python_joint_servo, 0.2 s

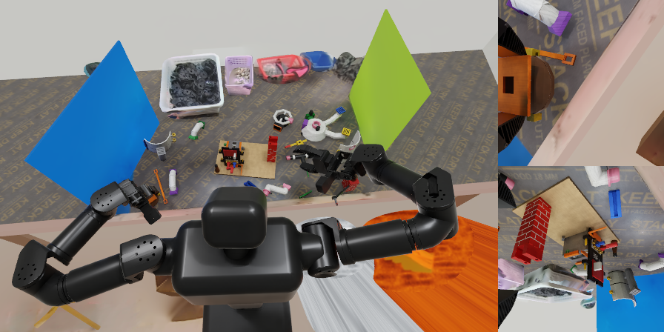R joints 0 -118 20 -120 6 -27 -9, 412 -233 211, 49 71 -50, 29 40 87, 84. L joints -96 108 -106 -136 -35 -17 -65, 315 398 74, 34 10 -94, -59 80 -13, 60. Camera -167 -34 1178, 49 0 -87, -3 -100 -1
right.servo_j([0.002, -2.053, 0.352, -2.092, 0.106, -0.468, -0.158])
right.gripper.move(0.084)
left.servo_j([-1.675, 1.888, -1.841, -2.372, -0.614, -0.305, -1.132])
left.gripper.move(0.060)

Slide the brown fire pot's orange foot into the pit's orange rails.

right.servo_j([0.119, -2.051, 0.226, -2.020, -0.078, -0.565, -0.032])
right.gripper.move(0.088)
left.servo_j([-1.709, 1.896, -1.839, -2.391, -0.491, -0.241, -1.081])
left.gripper.move(0.019)
